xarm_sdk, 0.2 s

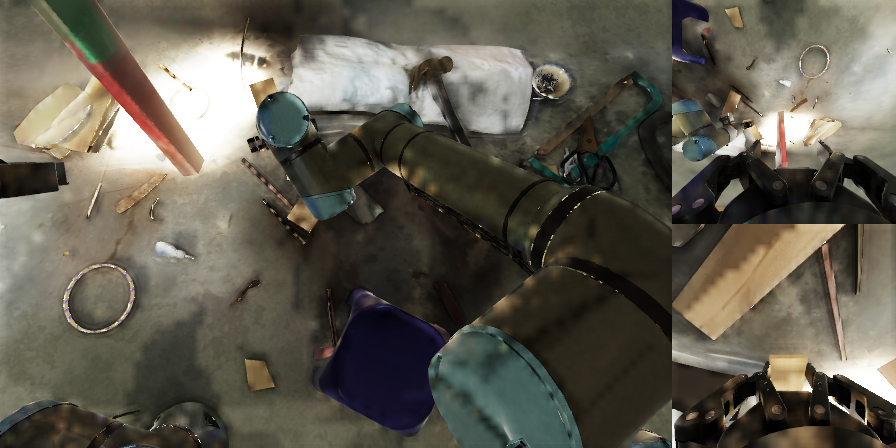R 607 184 28, 39 14 -91, -33 94 0, 57. L 369 408 403, 45 0 -89, 1 100 1, 88. Camera 206 77 770, 27 -1 -96, -2 -100 0
right.set_servo_cartesian([607.1, 183.7, 28.5, 179.8, 24.6, -160.8])
right.set_gripper_position(557)
left.set_servo_cartesian([369.1, 408.1, 402.7, 179.3, 26.6, 179.0])
left.set_gripper_position(850)

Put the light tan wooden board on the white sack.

right.set_servo_cartesian([603.5, 197.0, 41.3, 179.8, 24.9, -160.9])
right.set_gripper_position(170)
